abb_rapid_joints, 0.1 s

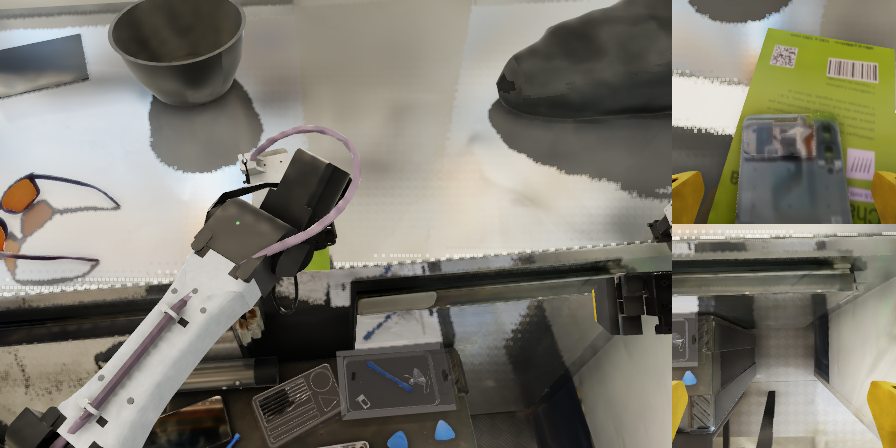R joints -12 76 98 -83 -6 -10, 274 -350 324, 50 0 -87, 0 -100 0, 94. L joints -37 115 122 -62 -31 -39, 444 81 279, 71 12 -70, 20 -98 4, 84. Camera 9 26 865, 59 -3 -81, -6 -100 0
T_ROB_R: MoveAbsJ [-12.0,75.6,98.3,-83.4,-5.5,-10.0], vmax, fine, tool0;
T_ROB_R: g_MoveTo 94.0;
T_ROB_L: MoveAbsJ [-37.0,115.0,122.3,-62.2,-30.6,-39.3], vmax, fine, tool0;
T_ROB_L: g_MoveTo 83.8;

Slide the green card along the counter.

T_ROB_L: MoveAbsJ [-36.4,118.7,127.1,-65.4,-30.4,-39.3], vmax, fine, tool0;
T_ROB_L: g_MoveTo 82.9;
